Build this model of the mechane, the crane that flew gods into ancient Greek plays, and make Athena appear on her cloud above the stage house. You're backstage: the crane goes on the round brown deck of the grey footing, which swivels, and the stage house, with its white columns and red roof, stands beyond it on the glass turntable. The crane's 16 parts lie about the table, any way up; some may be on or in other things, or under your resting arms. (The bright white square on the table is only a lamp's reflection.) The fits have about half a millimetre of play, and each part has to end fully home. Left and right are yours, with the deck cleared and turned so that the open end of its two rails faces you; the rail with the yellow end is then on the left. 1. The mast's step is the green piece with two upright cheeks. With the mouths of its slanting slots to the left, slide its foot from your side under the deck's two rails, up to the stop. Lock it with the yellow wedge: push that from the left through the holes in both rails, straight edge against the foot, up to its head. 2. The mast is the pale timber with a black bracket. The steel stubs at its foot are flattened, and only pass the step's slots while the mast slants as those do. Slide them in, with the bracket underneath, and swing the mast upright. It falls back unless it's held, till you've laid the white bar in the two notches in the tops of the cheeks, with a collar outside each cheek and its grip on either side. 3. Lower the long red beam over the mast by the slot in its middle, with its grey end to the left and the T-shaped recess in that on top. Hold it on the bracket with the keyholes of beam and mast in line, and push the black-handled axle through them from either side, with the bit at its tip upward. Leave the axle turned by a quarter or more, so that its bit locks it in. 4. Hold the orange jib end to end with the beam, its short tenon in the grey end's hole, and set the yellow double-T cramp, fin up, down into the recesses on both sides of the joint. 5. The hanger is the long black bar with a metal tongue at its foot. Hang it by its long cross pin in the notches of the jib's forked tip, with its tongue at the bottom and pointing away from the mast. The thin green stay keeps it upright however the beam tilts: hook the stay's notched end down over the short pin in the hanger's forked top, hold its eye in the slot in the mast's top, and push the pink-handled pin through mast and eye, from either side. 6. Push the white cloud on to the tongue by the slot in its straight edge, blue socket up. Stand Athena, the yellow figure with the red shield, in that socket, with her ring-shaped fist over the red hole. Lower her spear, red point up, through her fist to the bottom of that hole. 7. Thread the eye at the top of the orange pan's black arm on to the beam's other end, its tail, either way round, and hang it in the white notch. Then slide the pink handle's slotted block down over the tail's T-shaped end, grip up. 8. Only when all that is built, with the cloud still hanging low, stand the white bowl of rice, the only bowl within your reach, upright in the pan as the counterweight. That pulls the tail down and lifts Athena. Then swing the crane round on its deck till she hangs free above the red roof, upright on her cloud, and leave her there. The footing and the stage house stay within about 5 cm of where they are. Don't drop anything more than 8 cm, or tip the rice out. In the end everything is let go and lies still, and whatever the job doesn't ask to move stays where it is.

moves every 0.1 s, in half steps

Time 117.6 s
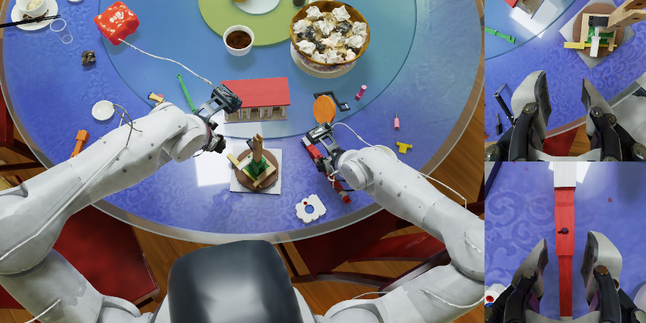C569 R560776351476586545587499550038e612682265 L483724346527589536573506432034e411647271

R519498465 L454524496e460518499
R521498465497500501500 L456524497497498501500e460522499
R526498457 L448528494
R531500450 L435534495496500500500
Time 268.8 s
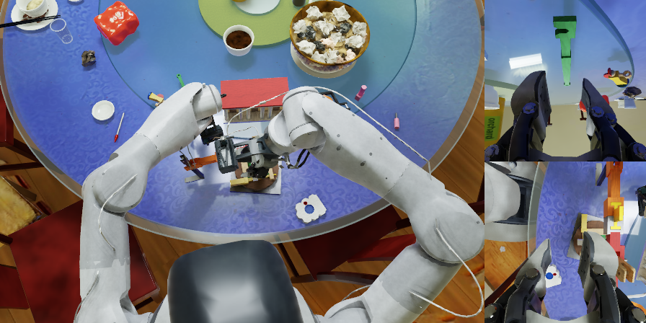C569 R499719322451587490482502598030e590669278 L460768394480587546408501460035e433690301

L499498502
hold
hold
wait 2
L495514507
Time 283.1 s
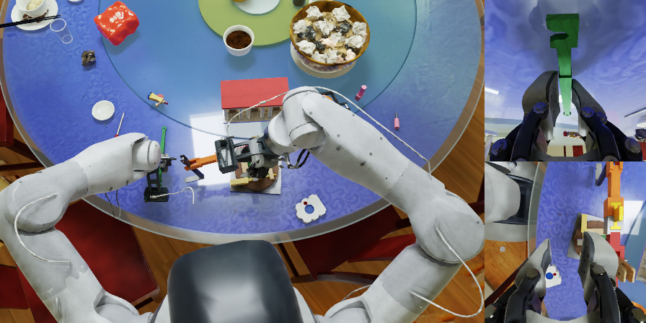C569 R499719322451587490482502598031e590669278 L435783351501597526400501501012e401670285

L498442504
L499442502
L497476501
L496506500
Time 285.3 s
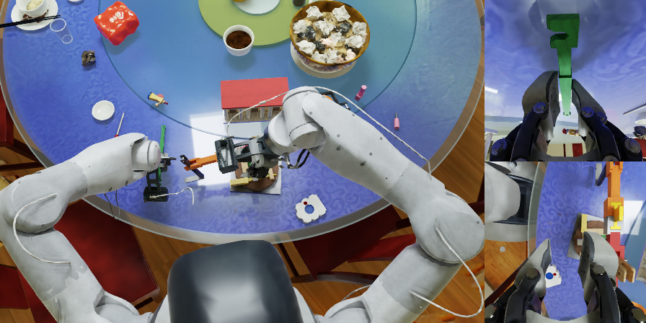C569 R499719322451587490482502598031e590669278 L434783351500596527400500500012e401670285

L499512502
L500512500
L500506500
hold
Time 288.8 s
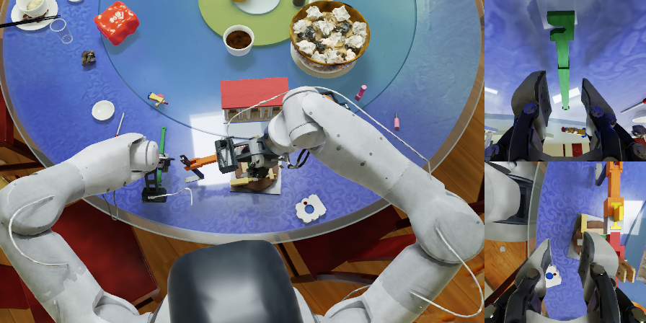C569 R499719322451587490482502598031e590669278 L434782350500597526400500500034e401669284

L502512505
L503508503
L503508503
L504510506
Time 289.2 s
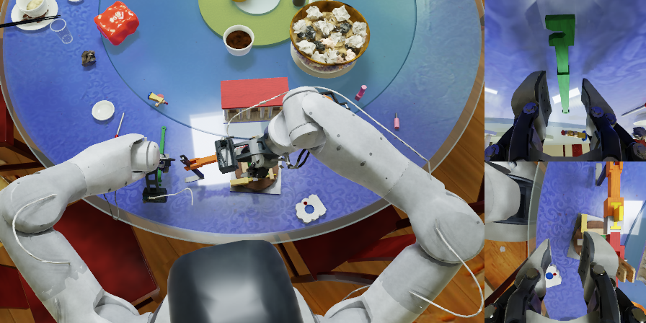C569 R499719322451587490482502598031e590669278 L434784351500597526400500500034e401670285

L502512505
L503506503500502500466
L504502502500502500466
L502500501500500500479
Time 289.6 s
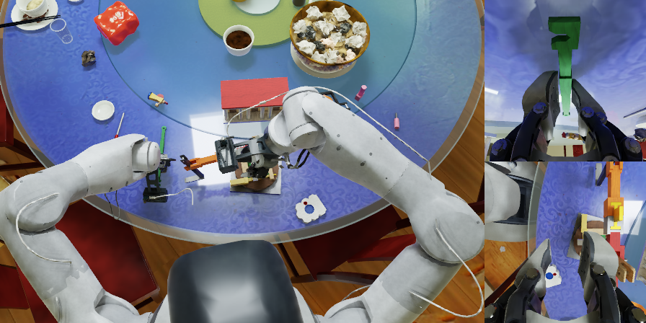C569 R499719322451587490482502598031e590669278 L434785351500597526400500501012e401670286

L502500501500500500489
L502500501500500500489
L502500501500500500489
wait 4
L500478500
L500456500
L499442502
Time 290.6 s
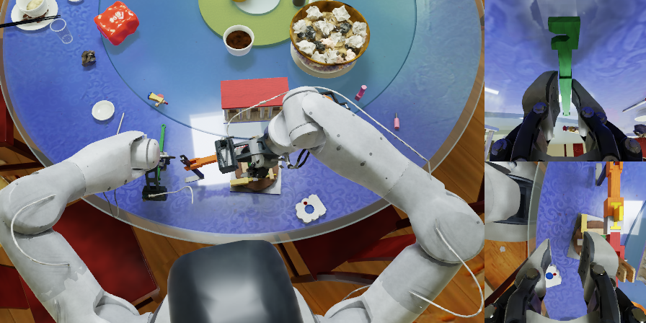C569 R499719322451587490482502598031e590669278 L434780351500597526400500501012e401668284

L497442501
L497476501
L498508499501498503490
L498522495
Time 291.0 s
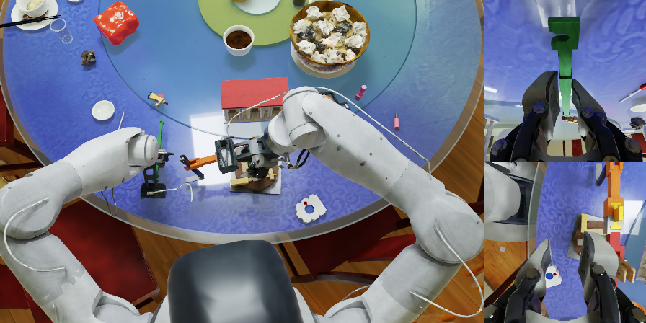C569 R499719322451587490482502598031e590669278 L434776351499596527400499500012e401666283

L502518496
L501514498
L500512500499498502490
L502512501
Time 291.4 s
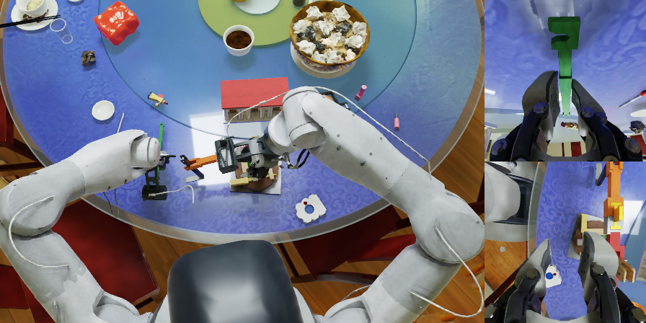C569 R499719322451587490482502598031e590669278 L434779351498597526400498499012e402667284

L502512501
L500508500
hold
hold
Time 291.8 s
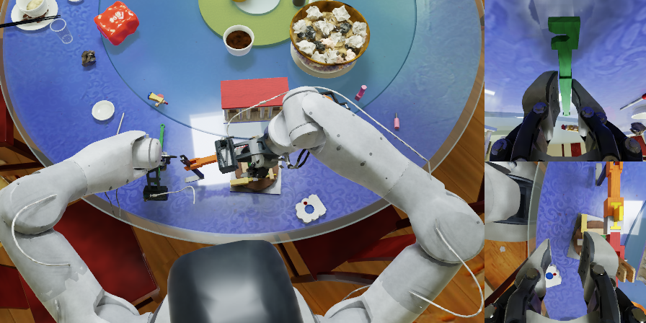C569 R499719322451587490482502598031e590669278 L434780351498597526400498499012e402668285

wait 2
L500506500
L500510500
L501510498
L503510499
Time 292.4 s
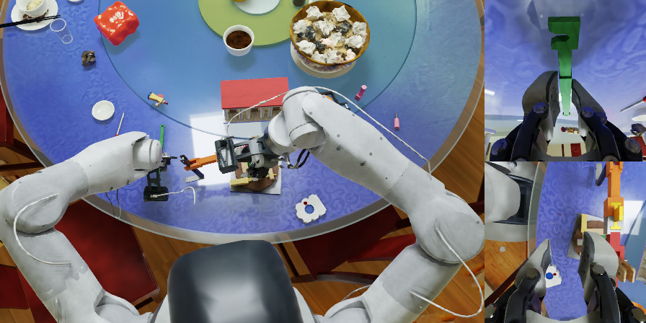C569 R499719322451587490482502598031e590669278 L434782351498597526400498499012e402669285

L502512501
L500512500
L500512500
L500512500
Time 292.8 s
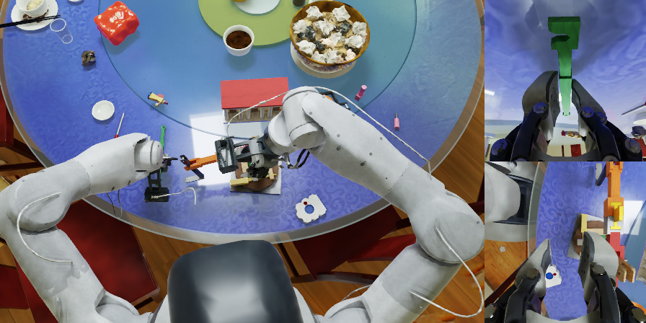C569 R499719322451587490482502598031e590669278 L434784351498597526400498499012e403670286

L500510500
L501504498
hold
hold
hold
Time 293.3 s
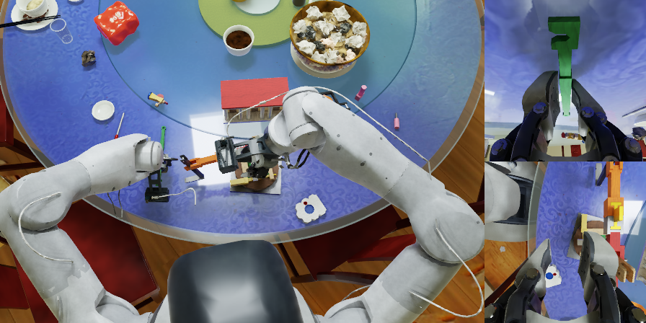C569 R499719322451587490482502598031e590669278 L434785351498596526400498499012e403671287

L501502498500500500516
L501502498500500500516
L500500500500500500513
hold
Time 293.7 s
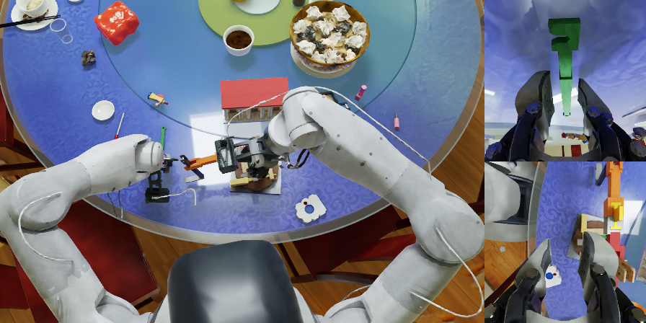C569 R499719322451587490482502598031e590669278 L434785351498596526400498499026e402670286

hold
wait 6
L500480494
L501460487
L501450487
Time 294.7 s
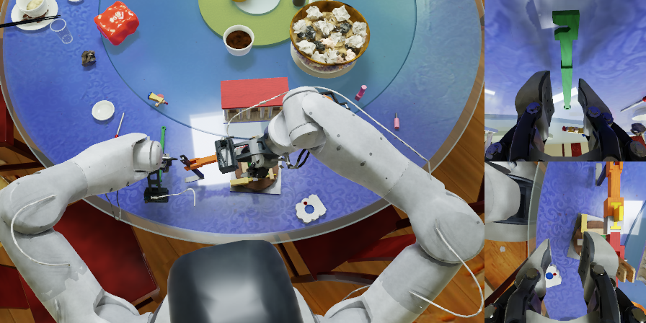C569 R499719322451587490482502598031e590669278 L435780350498596526400498499027e402668284

L499450487
L499470493499500497509
L496492498500502496509
L494502500499502497505
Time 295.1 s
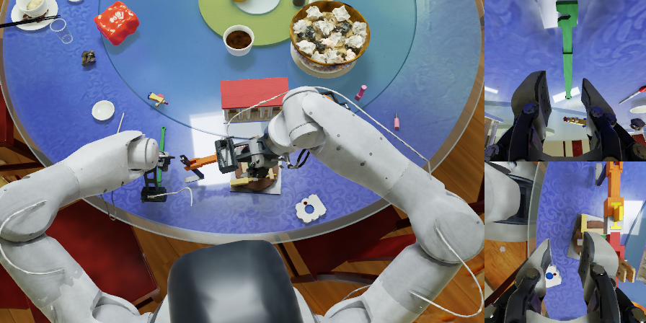C569 R499719322451587490482502598031e590669278 L435775348500597526400500500035e400665281

L496502500
hold
hold
hold
L498516504
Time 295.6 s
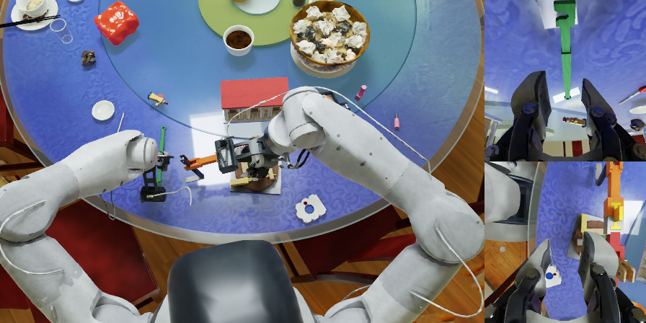C569 R499719322451587490482502598031e590669278 L434775349500597526400500500035e400665281

L497530507
L498532506
L500520504
L502516505
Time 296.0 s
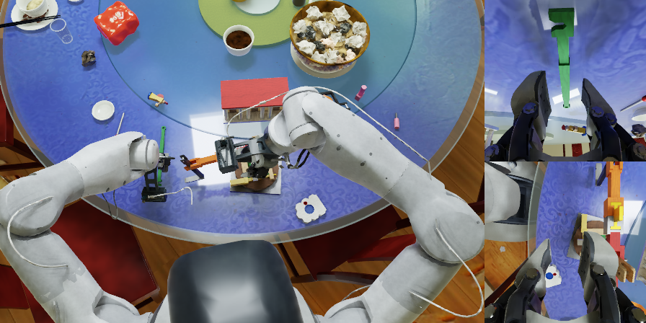C569 R499719322451587490482502598031e590669278 L434780350500597525400500500035e401668284

L502516505
L500516504
L500512504
L501508503
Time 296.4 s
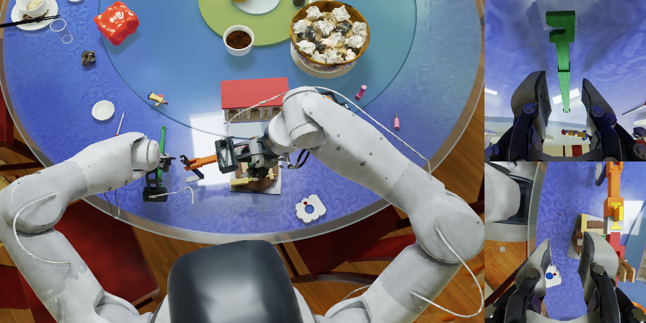C569 R499719322451587490482502598031e590669278 L434783351500597525400500500035e401670285

L501508503
L503510503
L503512503
L501508503500500500465
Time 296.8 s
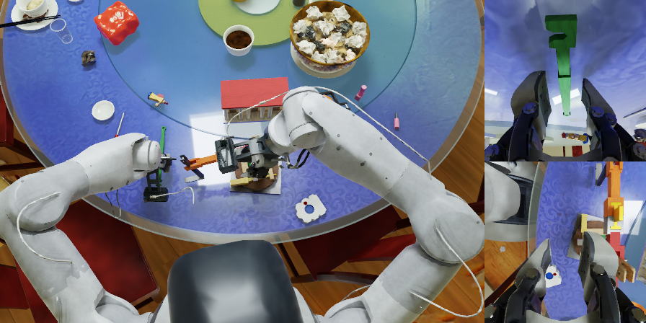C569 R499719322451587490482502598031e590669278 L434785351500597525400500500028e402671286

L502502501500500500465
L502500501500500500479
L502500501500500500488
L502500501501500498489
L503500499501500498489
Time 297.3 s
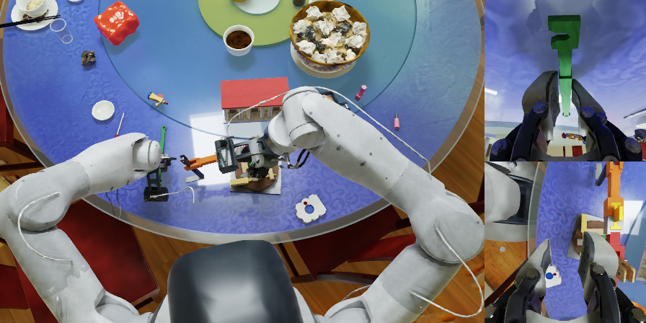C569 R499719322451587490482502598031e590669278 L434785351500597526400500500012e402671286

L501500498
hold
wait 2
R504484510514506508500 L500478500
R508468523526510515500 L500456500
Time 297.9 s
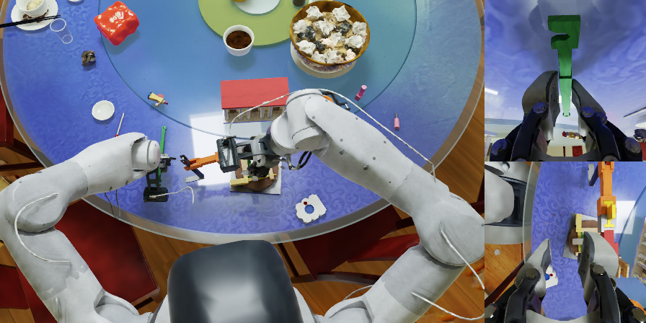C569 R500717324448585497485494599031e593669276 L434783351501597525400501500012e401669285

R511458522531508519500 L498442504
R509458521533508520500 L497442501
R508464516528504516506 L506438500509508499490
R507468514525498512506 L513432499518516499490
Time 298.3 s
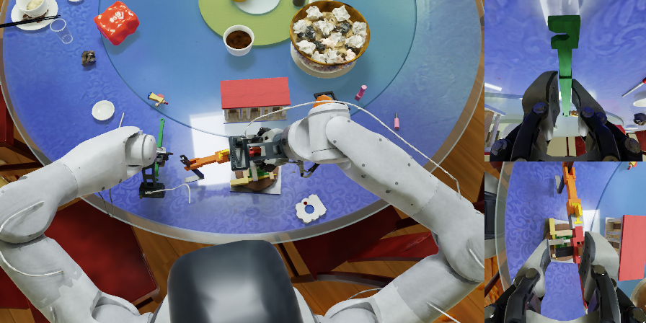C569 R502709329438576518491471595033e602672271 L435770351502595530400501504012e399663279

R507472514523496512500e521498474 L517432496518518499490
R507472514522494509500e517494475 L518432494518518499490
R510474517523494507500 L519430497518520499490
R508474516520494508500 L517434496518518499490
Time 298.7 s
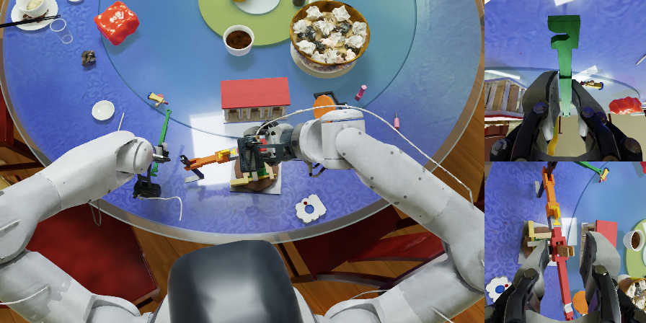C569 R503703333432568528490454588035e606673267 L439756350508591541402500519012e395657271

R508472516521488506500 L520434499520518499490e472490458
R508468518524484505500e508502490 L526432500520522499490e473494461
R508472518519488506500e505494489 L527444502516518498490
R514466523519484501500 L533448509522520500490
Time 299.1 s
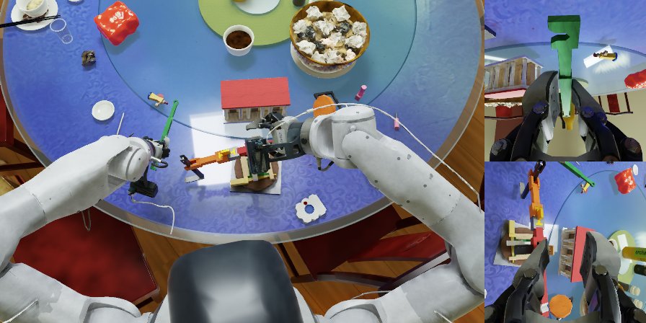C569 R505697336427561530482440578035e607674266 L444744351515584552405497532012e391655264

R515456528522476500500 L543444516527526502490
R514448534520470499500 L554446522526528504490
R512450533515468495500e445424491 L556454527527526507490
R514470525509484495500e454428481 L557460525526526511490
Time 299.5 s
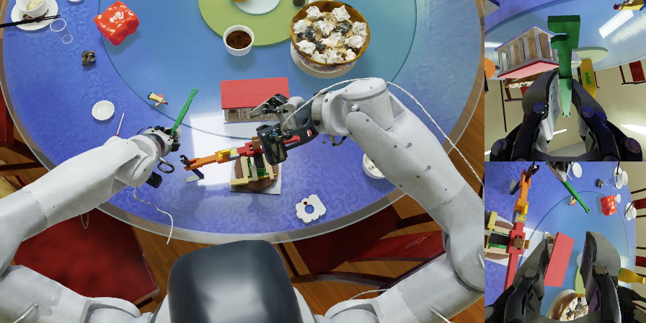C569 R506689341421558521467432565035e603670267 L455734356523574564414485548012e393653263

R515488517505496493500e473454480 L558464522525526512490
R509498510 L559464520524526514490
L558466517524526516490
L555460509525524519490
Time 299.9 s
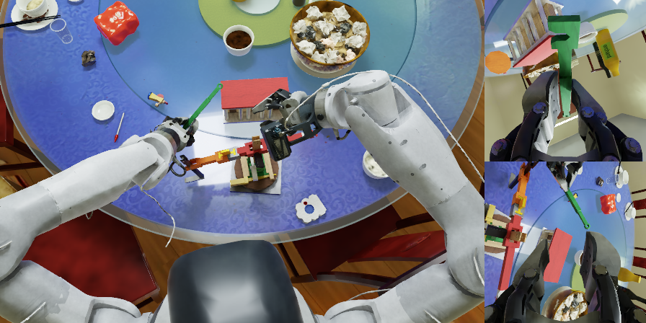C569 R508688342423560521465432564035e600665265 L466727360528564572427466559012e399649264

Re485474483 L552456500524524521490
Re482468480 L542448481520522521490
R506500502 L531444465517520522490
L521454470513514516490e532460455
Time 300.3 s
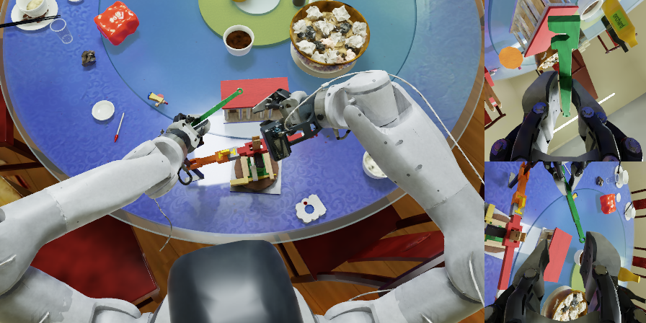C569 R508688343423560522465432564035e598661262 L474717356530558575442448563012e404643259

L514456465511512515490e533458446
Re485478485 L506454459511512520490
Re479472483 L509446452512512518490
R504502502 L505464467508508512490
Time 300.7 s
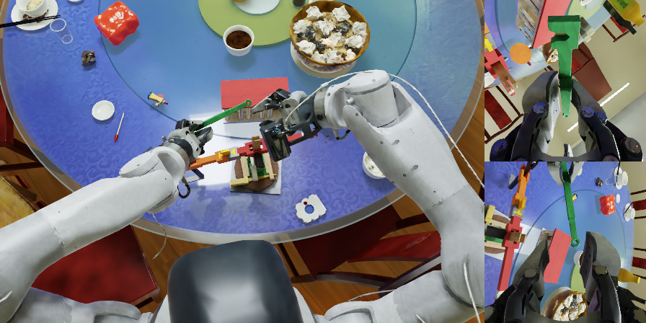C569 R507687342423560521465431564035e595658260 L476708347530556577454438563012e408636248

R504502502 L518462473509508510490e531476450
L524460473508508512490e541472448
Re482480486 L521456474508508512490
Re476474484 L517464479505506509490
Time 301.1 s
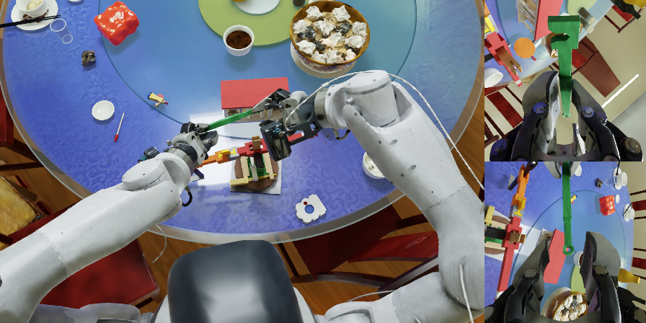C569 R507687342422559521465431564035e594656259 L480701342530555578462432563012e413633240

R504502502 L512480487504504506490
L516488498e529490486
L521492502e536488491
Re482484491 L517488505
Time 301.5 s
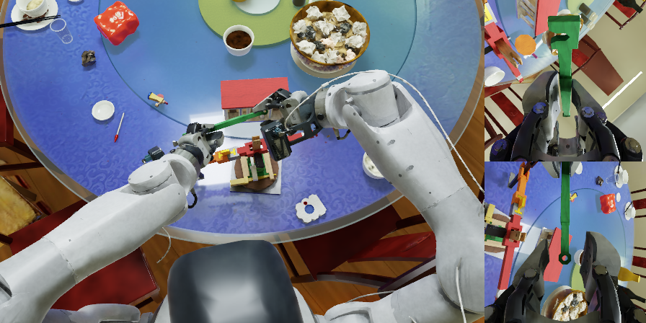C569 R508687342422559521465431564035e592654258 L484698341530555578464431562012e417631237

Re477480486 L516490504
R504502502 L516492504
L514496503
L512496503
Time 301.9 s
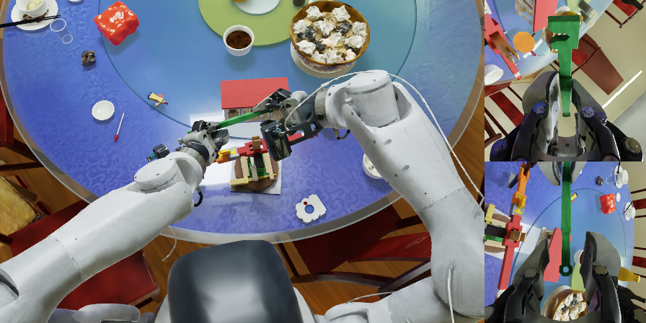C569 R508687343423560522465432564035e589652257 L486697341530555578464430562012e419631238

Re482486491 L512494503
Re477482488 L512494503
R503504503 L506498502
R501502503 Le510498496
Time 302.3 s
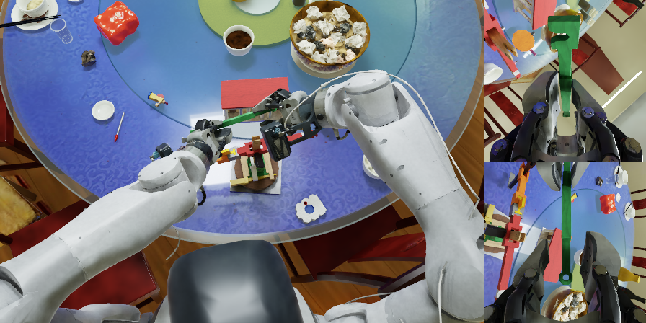C569 R508688343423560522465432564035e586650256 L488696342530555578464431562012e420630238

Le510498496
hold
hold
hold
R488510504
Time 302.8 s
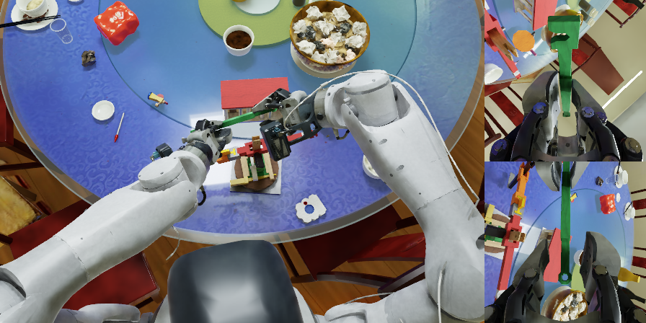C569 R507688343423559522465431564035e586650256 L488696342530555578464430562012e421630238

R478520506
R477524504502500501500
R487518501
R489514500e480492501
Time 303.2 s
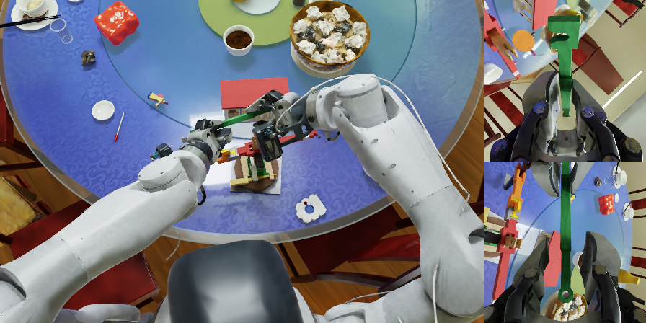C569 R503691344422558523466430563035e584649257 L488696342530555578464430562012e421630238

R486512503e476490501
R490514503
R490510503
R490512503
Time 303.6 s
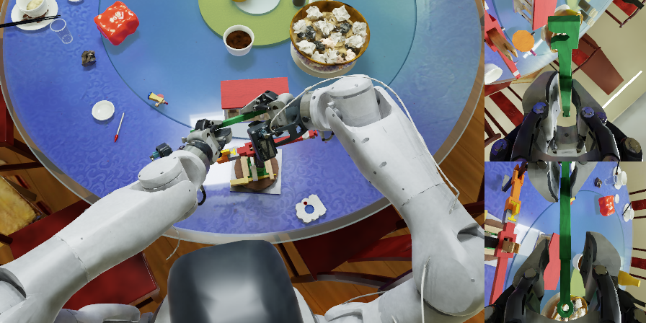C569 R501692345422559523466430563035e581648257 L488696342530555578464430562012e421630238

R488512502
R491510501
R494508500498500499465
R498504499498500499465e489496500
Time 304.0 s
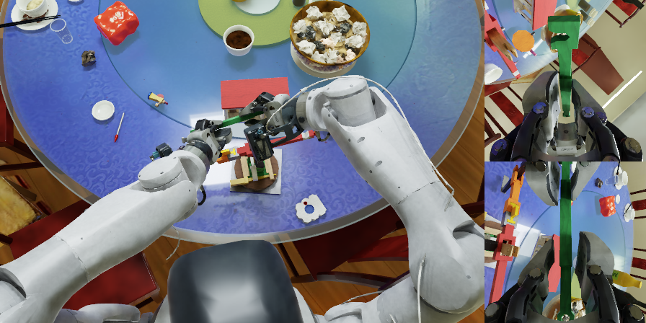C569 R500694345422559523466431563018e580648258 L488696342530555578464430562012e421630238

R500504500500500500478e490496498
R500502500501500498489
R501502498501500498489
R501502498500500500489
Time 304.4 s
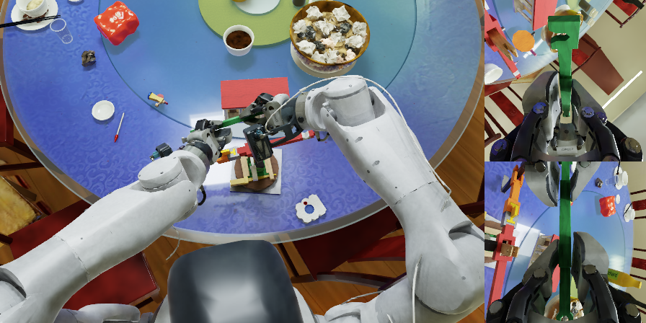C569 R500694345422559523466430563012e579647258 L488696342530555578464431562012e422630238

hold
hold
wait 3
L500500500500500500516
L500500500500500500516
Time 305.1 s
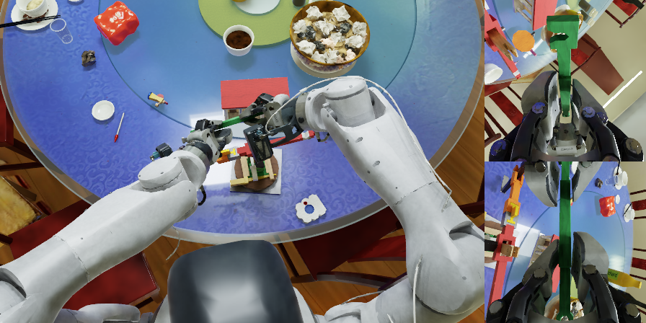C569 R500694345422559523466431563012e579647258 L488696342530555578464430562019e422630238

L500500500500500500513
hold
hold
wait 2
L494490482
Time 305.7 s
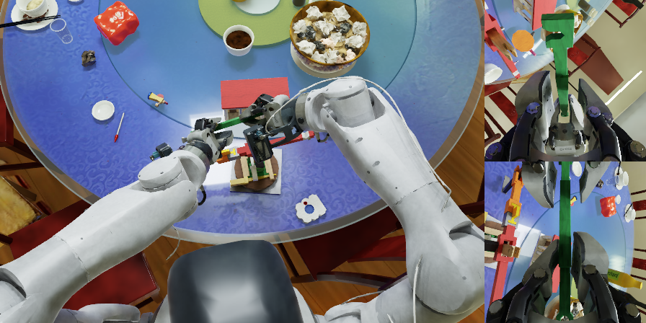C569 R500694345422559522466431563012e579647258 L488696341530555578464430562027e421630237

L488478467
L486470460
L486470460
L486472460
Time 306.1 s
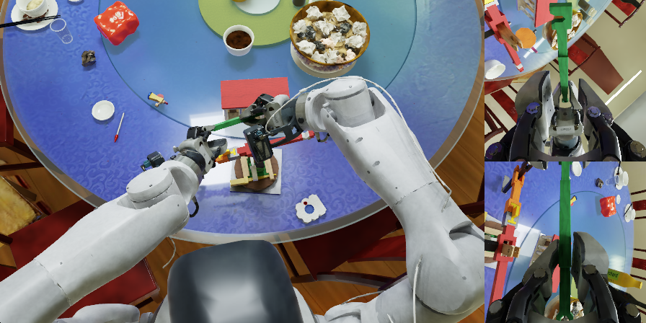C569 R500694345422559523466431563012e579647258 L485691334530555578464430562027e416631229

L486472460
L493484475
L499494491
hold
